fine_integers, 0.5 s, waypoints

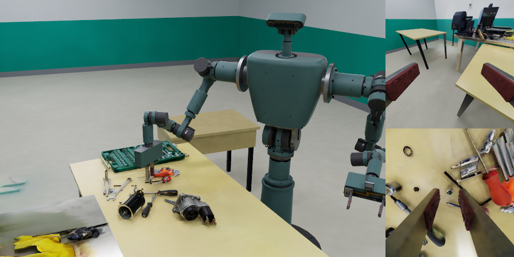R 439 -488 48, 0 0 -100, -100 9 0, 23. L 514 417 180, 96 -1 -26, -1 -100 0, 86. Base. Camera 1752 471 862, -82 -46 -34, -49 87 0
43930,-48781,4824,-21217,23153,73,2303,51411,41742,18007,24934,-74,19043,8600,0,0,0

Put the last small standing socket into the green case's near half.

43909,-48802,3035,-21187,23138,43,2316,51418,41734,18008,24916,-86,19064,8600,0,0,1
